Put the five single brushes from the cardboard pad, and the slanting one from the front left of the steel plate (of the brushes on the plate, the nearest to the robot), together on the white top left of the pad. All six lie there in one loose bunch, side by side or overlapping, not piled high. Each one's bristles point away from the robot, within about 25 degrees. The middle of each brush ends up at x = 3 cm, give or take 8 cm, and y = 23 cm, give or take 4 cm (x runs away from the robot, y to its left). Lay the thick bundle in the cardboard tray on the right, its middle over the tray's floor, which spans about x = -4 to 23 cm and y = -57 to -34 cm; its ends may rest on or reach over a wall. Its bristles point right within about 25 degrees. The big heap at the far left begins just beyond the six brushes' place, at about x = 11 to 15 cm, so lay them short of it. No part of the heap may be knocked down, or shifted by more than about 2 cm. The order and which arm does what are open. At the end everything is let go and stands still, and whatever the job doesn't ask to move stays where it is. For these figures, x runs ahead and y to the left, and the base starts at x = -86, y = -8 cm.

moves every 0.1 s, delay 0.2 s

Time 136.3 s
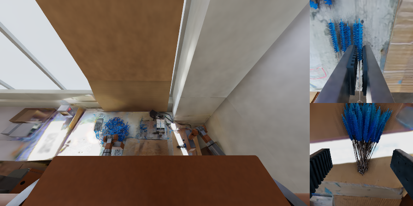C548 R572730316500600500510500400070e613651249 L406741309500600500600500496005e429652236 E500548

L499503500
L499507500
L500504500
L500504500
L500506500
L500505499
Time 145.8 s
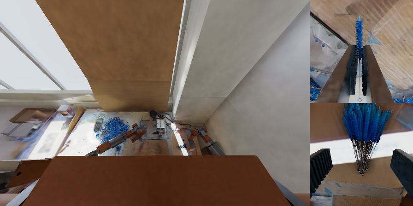C548 R572730316500600500510500400070e613651249 L457736332499600500424500436005e406647275 E500548

hold
L500499501500498499496e500501497
L502497505501492498495e503502495
L503494510502484496495e507503491
L503491513502477494496e510505487
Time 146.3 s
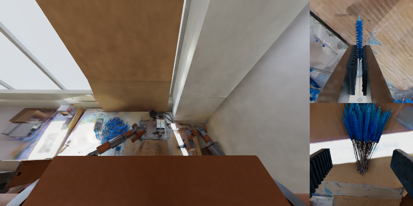C548 R572730316500600500510500400070e613651249 L457736332500600500424500435005e406647275 E500548

L500490515502470493495e514505484
L495491516501463493495e518506481
L488492514500459493495e521505478
L479495510499455493495e522505475
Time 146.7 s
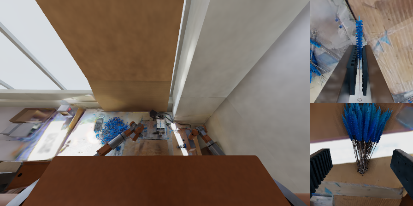C548 R572730316500600500510500400070e613651249 L457733338506600504450507414005e410649270 E500548

L469500504498452493495e523504473
L461505494497450494495e524503472
L455509484495449496495e525501471
L451512473494451497496e525500473
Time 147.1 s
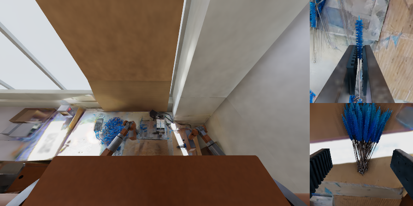C548 R572730316500600500510500400070e613651249 L446731343511599511524508403005e420651259 E500548

L450514464493453499495e524498474
L451516456492455500495e523497476
L455516452493460501495e522496478
L461514450493465502495e519496480
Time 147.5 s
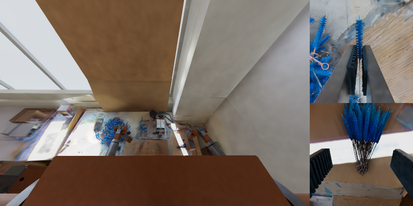C548 R572730316500600500510500400070e613651249 L428735334507599510578500437005e429651249 E500548

L470511454494472502495e516496484
L479508464495480502495e512496488
L488504478497488501495e507498494
L495501491499495501495e503499497
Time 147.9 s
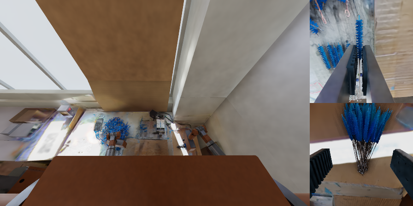C548 R572730316500600500510500400070e613651249 L410741313501600502599499488005e437649241 E500548

L498501497
hold
hold
hold
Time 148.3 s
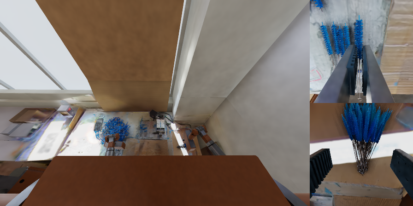C548 R572730316500600500510500400070e613651249 L408741309500600500600500496005e439649240 E500548

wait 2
L500505499
L500511500
L500507500500500500514
L499501499500500500511
L500494499500500500512e495502496
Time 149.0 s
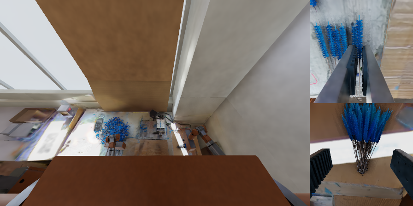C548 R572730316500600500510500400070e613651249 L408744309500600500600500496007e438649239 E500548

L500488500500500500505e495502495
L499486500
L499486500
L500492500
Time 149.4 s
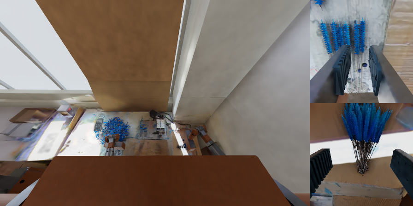C548 R572730316500600500510500400070e613651249 L408741309499600500600501496021e437649238 E500548

L501492500500500500539
L500488500500500500539
L500489500500500500529e494502496
L500489500500500500517e493503496
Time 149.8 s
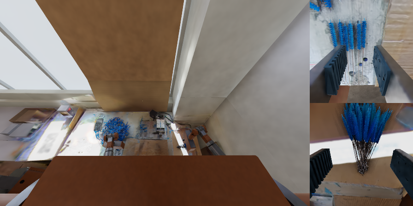C548 R572730316500600500510500400070e613651249 L407737309500600500600500497031e438649238 E500548

L499487499
L499489500
L500495500
hold
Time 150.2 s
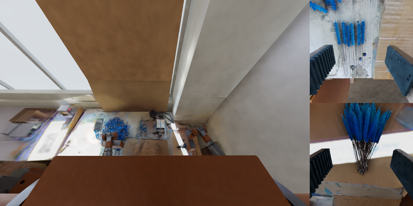C548 R572730316500600500510500400070e613651249 L407732309500600500600500497060e437650237 E500548

hold
hold
hold
hold
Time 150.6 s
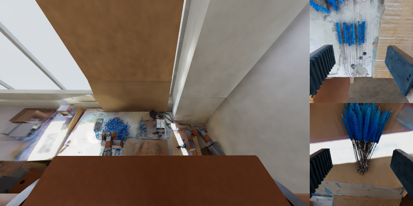C548 R572730316500600500510500400070e613651249 L407731309499600500600501497060e437649237 E500548

hold
hold
hold
hold
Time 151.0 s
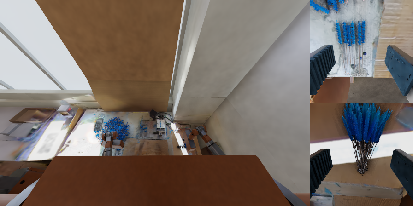C548 R572730316500600500510500400070e613651249 L407731309499600500600501497060e437649237 E500548

hold
hold
hold
hold
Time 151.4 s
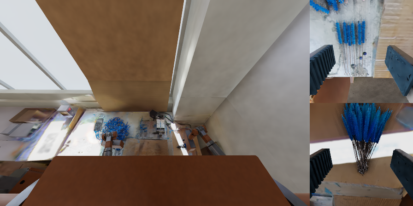C548 R572730316500600500510500400070e613651249 L407731309499600500600501497060e437649237 E500548

hold
hold
hold
hold
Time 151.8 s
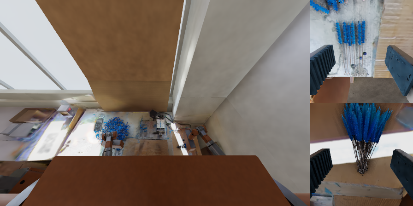C548 R572730316500600500510500400070e613651249 L407731309499600500600501497060e437649237 E500548

done
